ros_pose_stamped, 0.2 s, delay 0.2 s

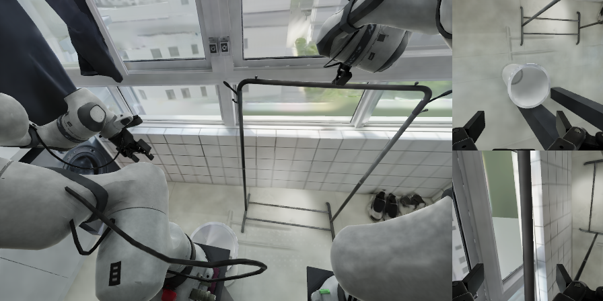R 684 -198 1398, 57 13 -81, -82 3 -57, 88. L 350 531 1164, 0 -34 -94, 0 -94 34, 88. Camera -107 0 1809, 64 22 -74, 22 -97 -10
right_pose: {position: {x: 0.6841, y: -0.1983, z: 1.3984}, orientation: {x: -0.678, y: 0.668, z: -0.165, w: 0.258}}
right_gripper: {position: 0.0883}
left_pose: {position: {x: 0.3499, y: 0.5312, z: 1.1641}, orientation: {x: 0.985, y: -0.002, z: -0.001, w: 0.174}}
left_gripper: {position: 0.0880}

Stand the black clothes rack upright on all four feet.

right_pose: {position: {x: 0.6885, y: -0.1986, z: 1.3985}, orientation: {x: -0.677, y: 0.668, z: -0.166, w: 0.260}}
right_gripper: {position: 0.0884}
left_pose: {position: {x: 0.3500, y: 0.5311, z: 1.1642}, orientation: {x: 0.985, y: -0.002, z: -0.001, w: 0.174}}
